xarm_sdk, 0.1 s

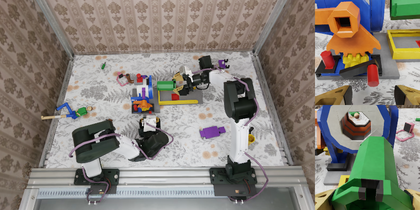R 430 -64 105, -4 95 -30, 100 4 -1, 63. L 254 63 72, 97 3 -25, 3 -100 -1, 42. Camera -158 1 948, 49 3 -87, 0 -100 -3
right.set_servo_cartesian([429.7, -64.0, 105.4, -178.3, -72.5, 90.4])
right.set_gripper_position(573)
left.set_servo_cartesian([254.3, 63.1, 71.8, -178.4, -75.3, -0.1])
left.set_gripper_position(383)

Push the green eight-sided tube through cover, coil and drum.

right.set_servo_cartesian([405.3, -51.7, 126.4, -180.5, -76.6, 96.6])
right.set_gripper_position(201)
left.set_servo_cartesian([254.4, 63.3, 72.1, -178.6, -75.4, 0.2])
left.set_gripper_position(382)
